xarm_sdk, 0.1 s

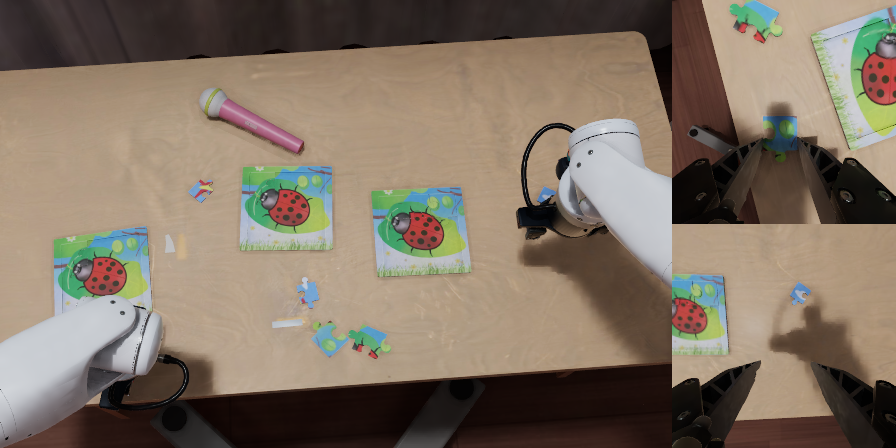R 437 -367 103, 6 -7 -100, -5 -100 7, 57. L 327 269 13, 6 20 -98, 96 -27 0, 39. Camera 90 -11 1091, 37 -4 -93, -10 -99 0
right.set_servo_cartesian([437.1, -367.1, 102.7, 176.2, -3.6, -2.5])
right.set_gripper_position(589)
left.set_servo_cartesian([327.0, 268.7, 12.6, 179.9, -11.8, 74.3])
left.set_gripper_position(401)

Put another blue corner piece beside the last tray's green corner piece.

right.set_servo_cartesian([436.9, -366.9, 102.6, 176.2, -3.5, -2.6])
right.set_gripper_position(595)
left.set_servo_cartesian([327.6, 269.1, 32.1, 180.0, -11.8, 73.2])
left.set_gripper_position(370)
